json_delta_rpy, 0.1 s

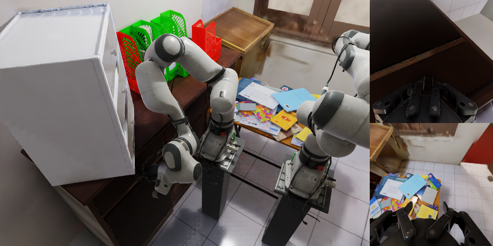R 349 -270 384, 46 3 -89, 1 -100 -3, 89. L -411 476 78, -12 87 -47, -89 11 44, 26. Camera -854 -80 1047, 61 37 -70, 48 -87 -4

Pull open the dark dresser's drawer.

{"left": {"position": {"x": -2.5, "y": -19.5, "z": 0.0}, "grip": 0.00}}
